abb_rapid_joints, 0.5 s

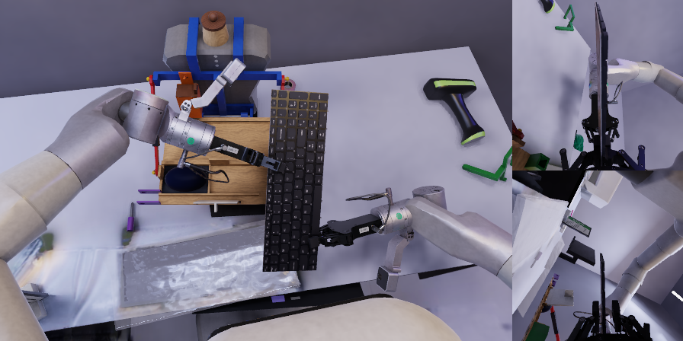R joints -6 58 -28 -98 -108 -30 -70, 239 -113 161, -5 100 3, -52 -6 85, 16. L joints -91 27 110 -72 -109 46 -57, 373 -72 243, -41 -85 -32, -52 -7 85, 4. Camera 124 29 848, 38 -9 -92, -22 -98 0
T_ROB_R: MoveAbsJ [-5.8,57.7,-27.6,-97.7,-107.8,-30.2,-70.2], vmax, fine, tool0;
T_ROB_R: g_MoveTo 16.2;
T_ROB_L: MoveAbsJ [-90.5,27.1,109.6,-72.0,-108.9,46.1,-57.2], vmax, fine, tool0;
T_ROB_L: g_MoveTo 4.3;

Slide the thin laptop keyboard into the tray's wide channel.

T_ROB_R: MoveAbsJ [-6.2,59.5,-27.0,-95.8,-107.8,-29.5,-73.3], vmax, fine, tool0;
T_ROB_R: g_MoveTo 20.1;
T_ROB_L: MoveAbsJ [-90.5,27.1,109.6,-72.0,-108.9,46.0,-57.4], vmax, fine, tool0;
T_ROB_L: g_MoveTo 0.0;
